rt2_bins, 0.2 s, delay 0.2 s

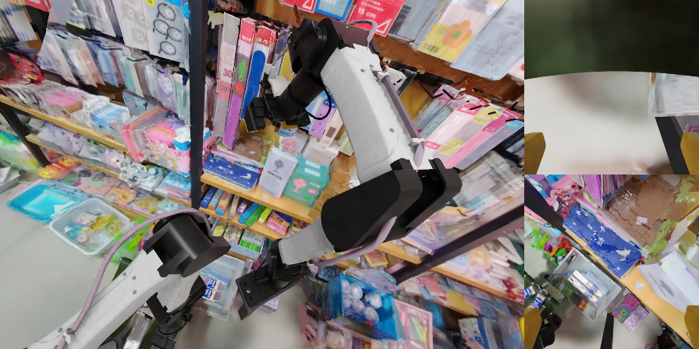R 279 -273 307, 47 1 -88, -1 -100 -1, 94. L 52 28 -255, -8 -7 -99, 71 -71 -1, 90. Camera -73 3 563, 54 -47 -69, -45 -86 23

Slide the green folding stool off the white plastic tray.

0 128 128 128 128 128 128 0 135 135 128 128 128 128 14
